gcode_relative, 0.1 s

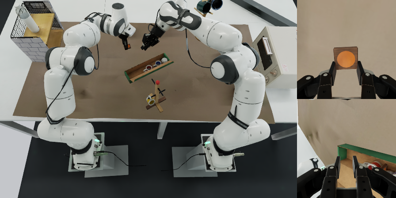R 553 56 162, -36 61 -70, 35 -61 -71, 26. L 688 199 13, 0 0 -100, -97 -25 0, 40. Camera -203 21 1079, 40 0 -92, 1 -100 0

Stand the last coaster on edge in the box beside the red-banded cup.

T1 G91 G1 X0.0 Y0.0 Z0.0 A0.0 B0.0 C0.0 S25.8
T2 G91 G1 X-0.8 Y0.1 Z11.2 A0.0 B0.0 C0.0 S0.3
